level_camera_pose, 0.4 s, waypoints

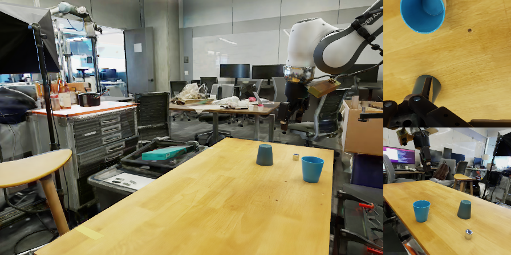R 347 188 855, 2 97 24, -78 17 -60, 88. Camera 406, 0 21 98, 100 2 0
R587547464502597524422517440088

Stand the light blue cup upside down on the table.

R593556462504592539402510486088
